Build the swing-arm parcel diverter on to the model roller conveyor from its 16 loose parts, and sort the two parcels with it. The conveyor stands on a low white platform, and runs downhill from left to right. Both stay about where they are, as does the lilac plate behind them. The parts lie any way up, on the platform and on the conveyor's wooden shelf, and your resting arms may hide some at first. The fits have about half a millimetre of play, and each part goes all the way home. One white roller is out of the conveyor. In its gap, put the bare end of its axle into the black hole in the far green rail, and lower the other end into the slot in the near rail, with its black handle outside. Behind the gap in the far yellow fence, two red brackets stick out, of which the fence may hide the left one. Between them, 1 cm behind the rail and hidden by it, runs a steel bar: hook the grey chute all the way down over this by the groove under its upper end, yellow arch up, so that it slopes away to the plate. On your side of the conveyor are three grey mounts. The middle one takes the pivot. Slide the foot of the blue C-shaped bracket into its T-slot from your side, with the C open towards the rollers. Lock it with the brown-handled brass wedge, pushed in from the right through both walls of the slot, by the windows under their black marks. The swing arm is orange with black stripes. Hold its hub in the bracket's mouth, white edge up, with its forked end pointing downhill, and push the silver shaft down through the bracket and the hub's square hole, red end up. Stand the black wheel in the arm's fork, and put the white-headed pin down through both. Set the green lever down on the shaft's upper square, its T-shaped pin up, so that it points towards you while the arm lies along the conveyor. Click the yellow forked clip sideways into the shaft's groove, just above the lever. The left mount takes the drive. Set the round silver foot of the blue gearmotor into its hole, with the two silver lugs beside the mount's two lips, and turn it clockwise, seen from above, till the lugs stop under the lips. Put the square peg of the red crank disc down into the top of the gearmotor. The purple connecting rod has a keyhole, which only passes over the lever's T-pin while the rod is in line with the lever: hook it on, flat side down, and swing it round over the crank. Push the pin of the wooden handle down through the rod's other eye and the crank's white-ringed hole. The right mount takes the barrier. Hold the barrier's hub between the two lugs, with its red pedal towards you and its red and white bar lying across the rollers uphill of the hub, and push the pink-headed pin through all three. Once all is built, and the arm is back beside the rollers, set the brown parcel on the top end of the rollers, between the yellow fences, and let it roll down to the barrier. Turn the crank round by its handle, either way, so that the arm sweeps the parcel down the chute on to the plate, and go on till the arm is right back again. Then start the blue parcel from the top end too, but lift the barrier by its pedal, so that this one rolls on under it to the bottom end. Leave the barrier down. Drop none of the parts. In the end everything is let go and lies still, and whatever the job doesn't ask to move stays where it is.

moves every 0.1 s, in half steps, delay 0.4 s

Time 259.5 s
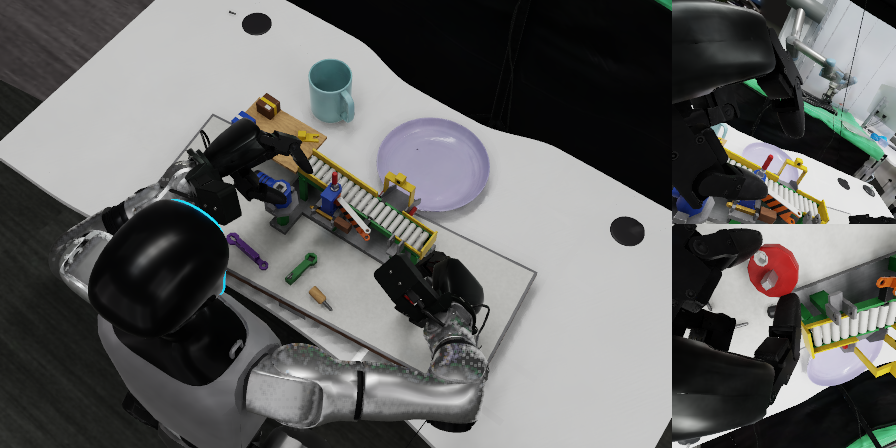C559 R524815411435568533538492592043e533761349 L483779432576564491439567457048e407790409

R446438532526510542490 L508518491511500496505
R444438531525508544490 L501510494502500500505
R447438530525508544490 L499510496498500502505
R449438528525510544490 L499508496498500502505
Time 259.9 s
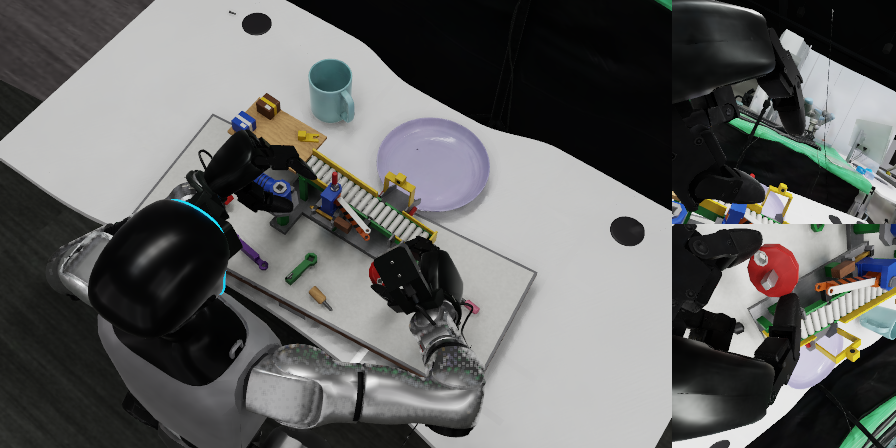C559 R516806415423545544545491589043e533762349 L486779428584553506450582474052e407791406

R451440527526510542490 L499508496498500502505
R454442525526508542490 L499508496498500502505
R461448522524508540490 L498506498498500500505
R474460515519506528490 L500502498500500500505
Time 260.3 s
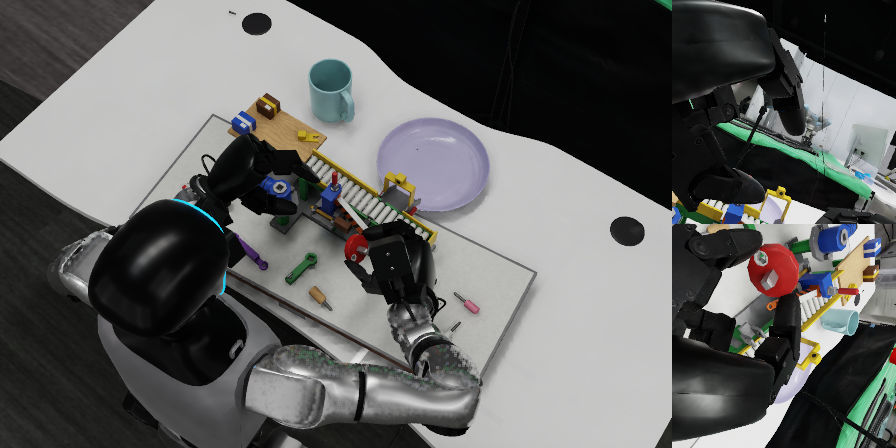C559 R506798420417519553552492585043e532765350 L486779428585553506450583475052e407792405

R479466512517506526490
R480468510517506526490
R478468510515504526490
R488474508512504519490
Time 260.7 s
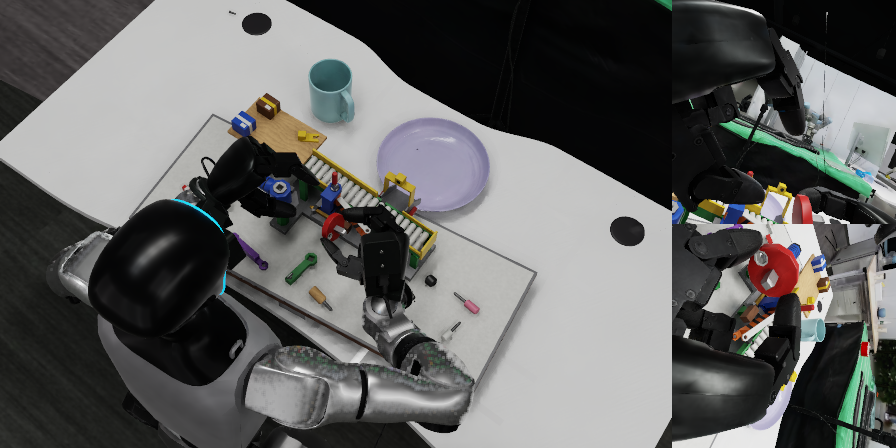C559 R499791424419494558558494581043e531770353 L486780428584553506450583475052e407792405

R491478506512504519490
R489480506514504521490
R489480506513504523490
R491480506514504521490
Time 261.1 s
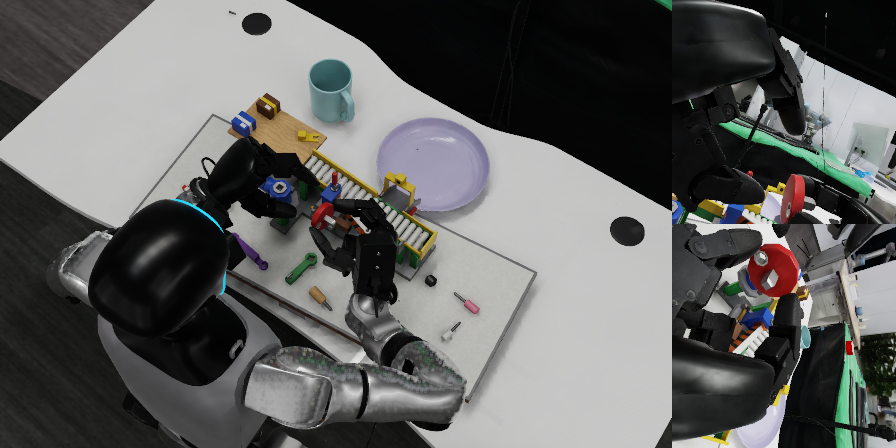C559 R496788425422480559561497579043e529774354 L486780428584553506450583475052e407792405

R493480505517506528490
R493482505521508535490
R496484501517506526490
R500486500510502512490
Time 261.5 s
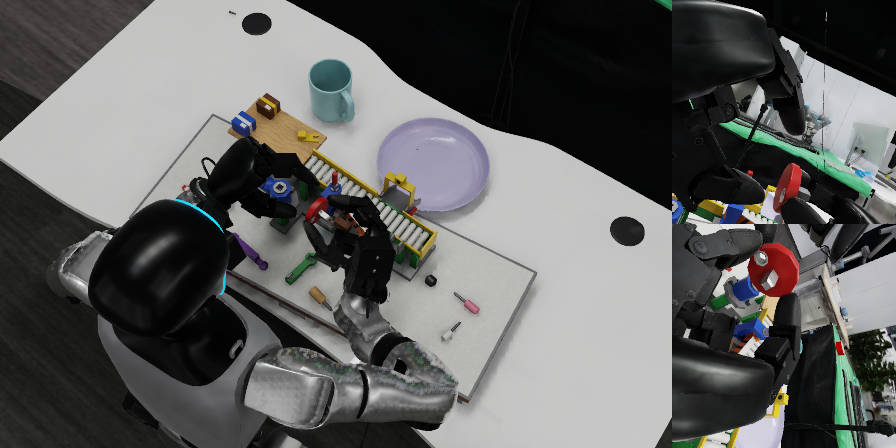C559 R494786426426468559563499578043e527778355 L486780428584554506449582475052e407792405

R500488498505500503490
R498490500
R498490500
R496492499
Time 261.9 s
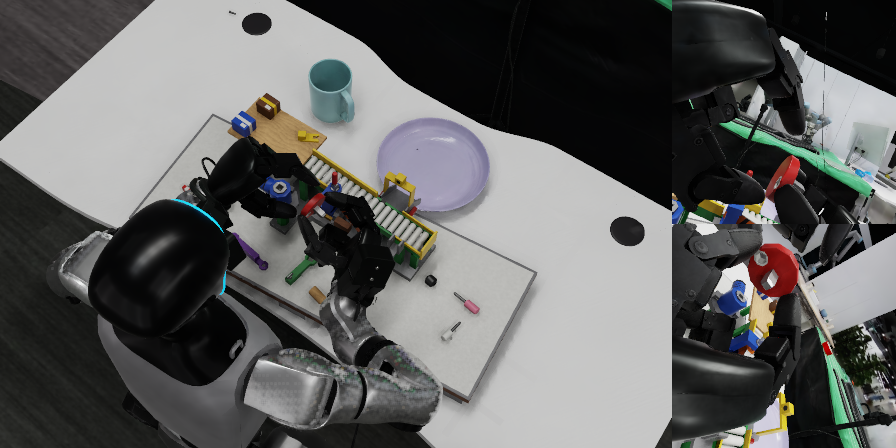C559 R493785427435453559566503575043e523783357 L486780428584554506449582475052e407792405

R496492499
R496494499
R496496499
hold
hold
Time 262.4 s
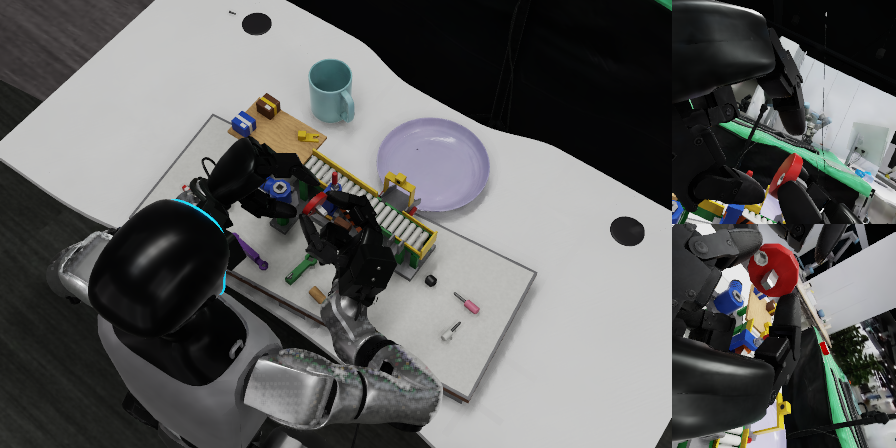C559 R494784427435452559566502575043e523783357 L486780428584554506449582475052e407792405

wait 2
L508506500502500502500
L515512499505502503500
L516516501505502505500
L514516501
L514512501
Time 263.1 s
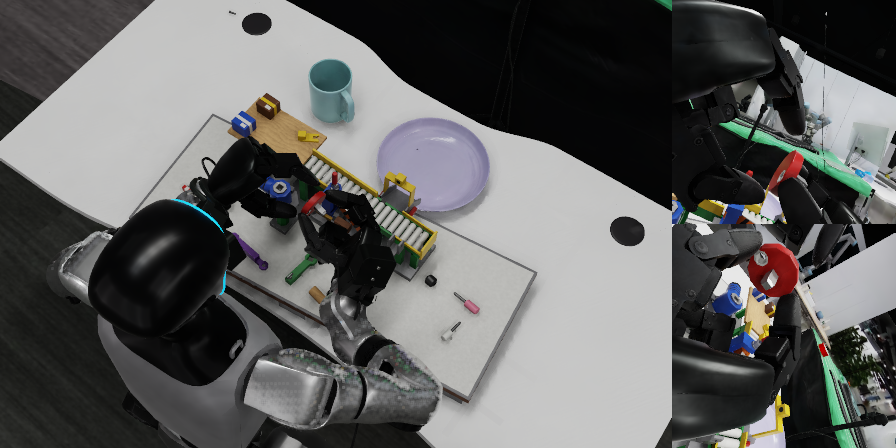C559 R493784427435451558566502575043e523783357 L487780427584553506449583475052e408792405

L512512501502500500500
L512512502
L514512503
L510508502
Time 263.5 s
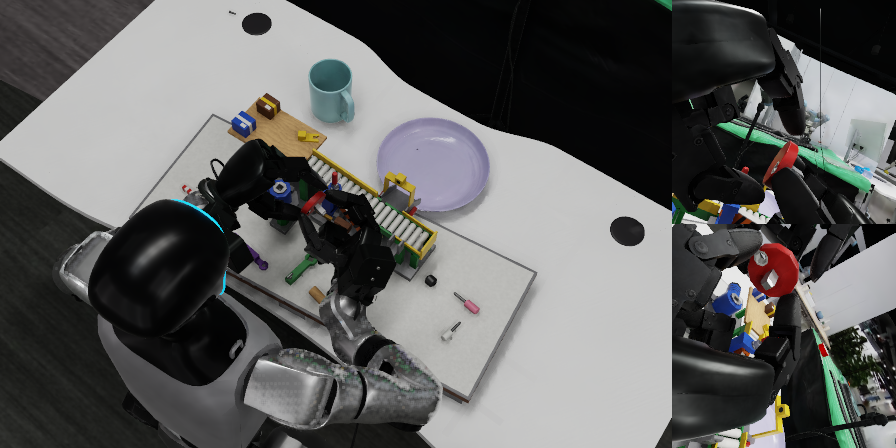C559 R493784427435451558566502575043e523783357 L489782427583555506447582477052e410793406

L504506501500500500493
L500502500500500500493
hold
hold
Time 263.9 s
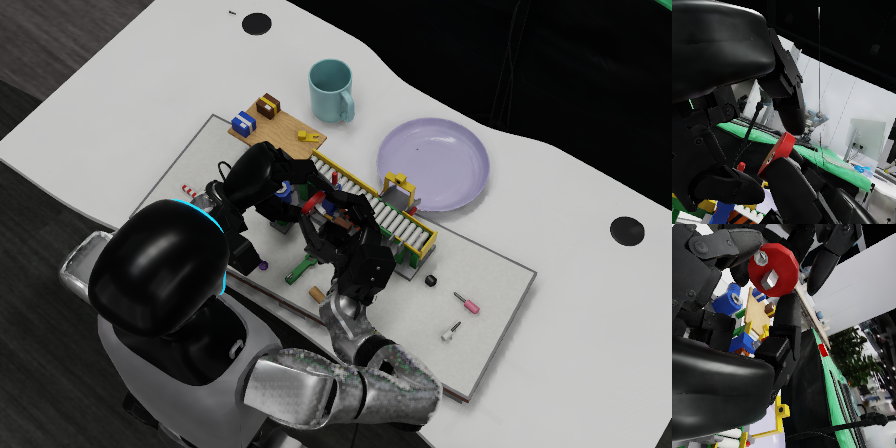C559 R493784427435451558566502575043e523783357 L491784428583555507447582478052e411793406

hold
hold
hold
L500502500500500500460
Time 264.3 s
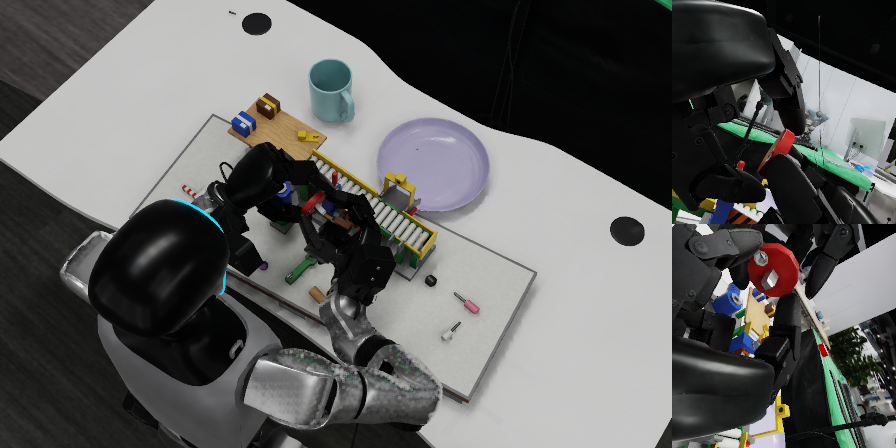C559 R493784427435451558566502575043e523783357 L492784428583555507447582478050e412793407

L500502500500500500460
L500500500500500500464
L500500500500500500464
L500500500500500500464
hold
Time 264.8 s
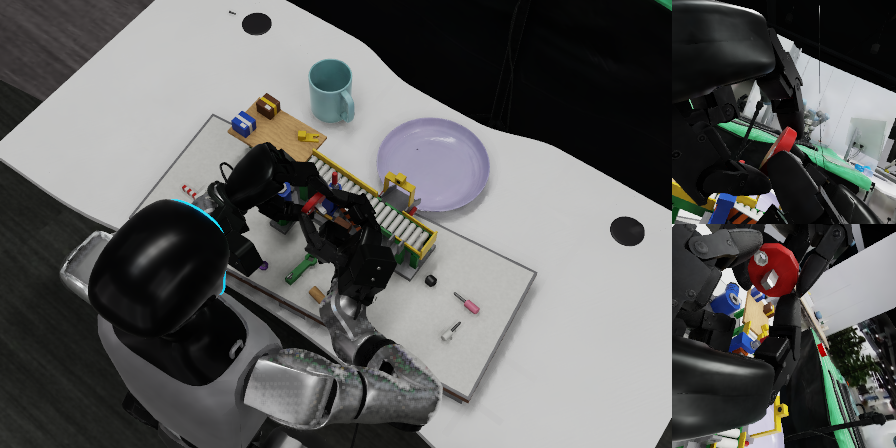C559 R493783427436450558566502575043e523783357 L492784428583555507447582478039e412793406

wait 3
R498502500500500500517
R498502500500500500517
R506500493500500500514
R517500487500500500509
R520498484500500500507
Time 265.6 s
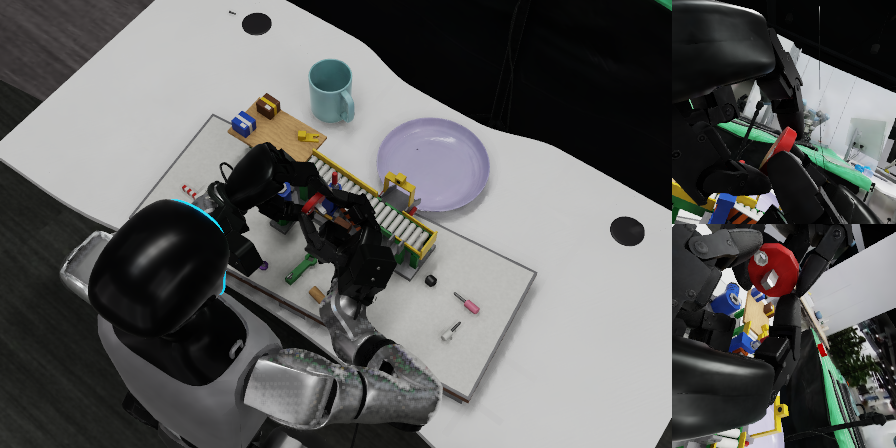C559 R493783427435451558566502575043e523783357 L492784428583555507447582478039e412793406

R519498488500502502505
R517498487502502502505
R517498487
R519496488
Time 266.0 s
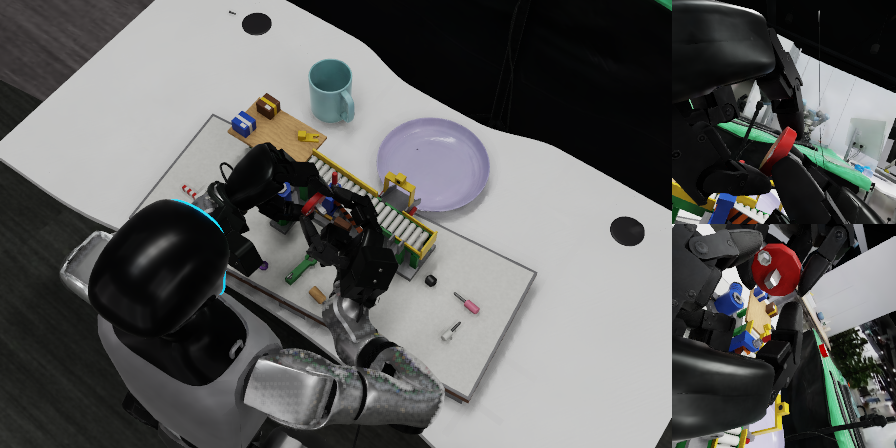C559 R495784425434452558565502576051e524782355 L492784428583555507447582478039e412793406

R519496490
R514498493
R509498496
R507496497
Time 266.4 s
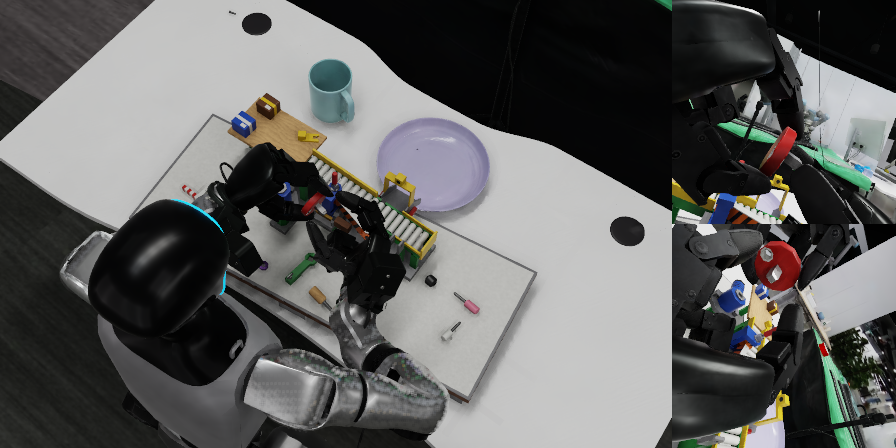C559 R497784423434452558565502576052e525781353 L492784428583555507447582478039e412793406

R509498498
R508498500
R508498500
R506498499
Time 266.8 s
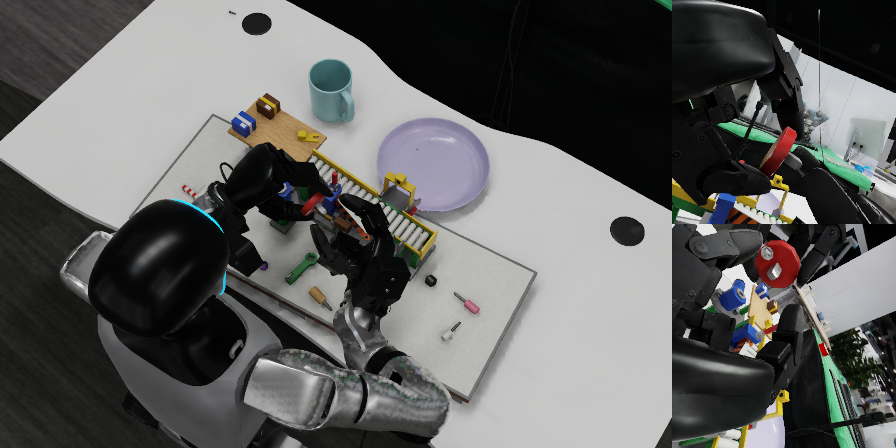C559 R497784423434452557565502576052e525781352 L492784428583555507447582478039e412793406

R504498499
hold
hold
hold
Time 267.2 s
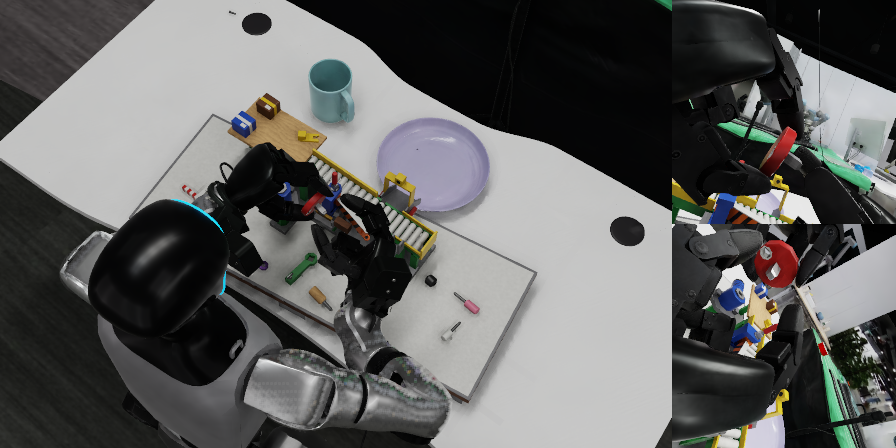C559 R498784422435451558565502576052e525781352 L492784428583555507447582478039e412793406

hold
L500500502510500512490
L497500505519498525490
L494502511526496532490
L488506516528494532490
L485508523528494532490
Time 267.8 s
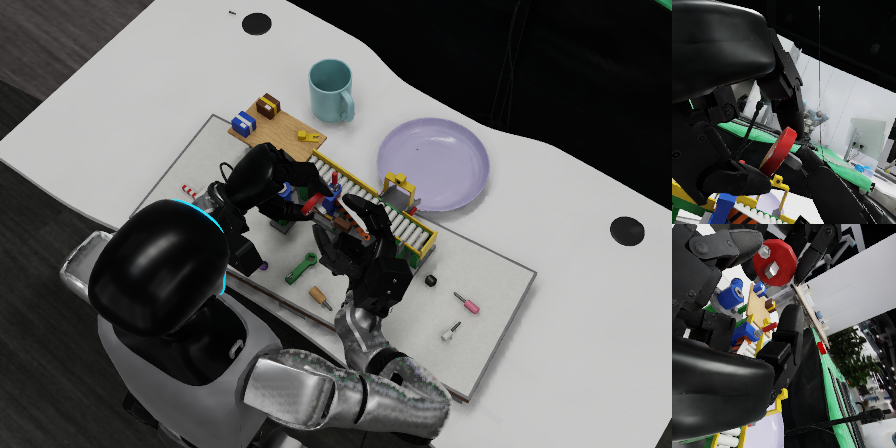C559 R498783422435451558566502575052e525781352 L492784428583556507446582478039e411793407

L482508527528494534490
L481510533526496534490
L478510534526494532490
L476512538528494532490
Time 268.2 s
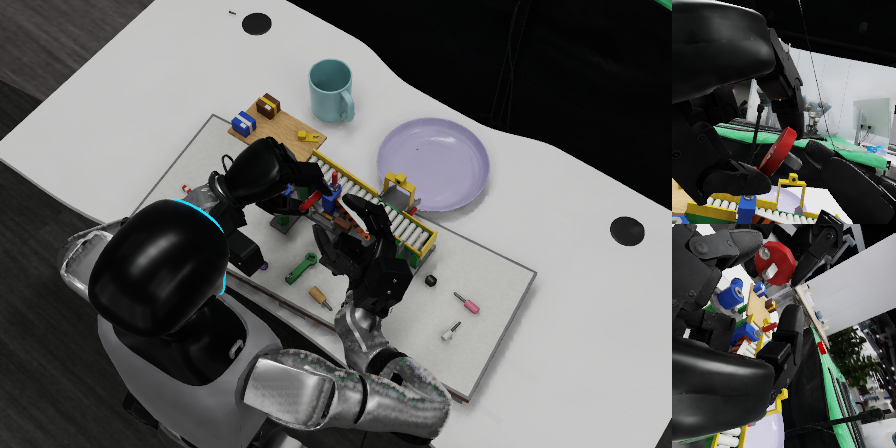C559 R498783422435451558566502575052e525781352 L490785430571568517433573489039e410790411

L475514542528494534490
L474516544528494534490
L474516544528494534490
L474518544528494534490
